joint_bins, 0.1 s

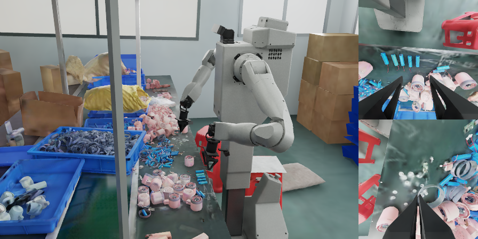R joints -20 -87 71 118 22 -14 38, 302 -403 75, 15 6 -99, 89 42 16, 3. L joints -2 68 -53 -136 -73 -17 70, 225 215 113, 16 0 -99, -6 100 -1, 59. Camera 546 1735 947, -10 -93 -34, -99 11 0

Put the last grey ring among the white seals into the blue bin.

127 126 127 131 127 128 130 0 128 128 128 128 128 128 128 169
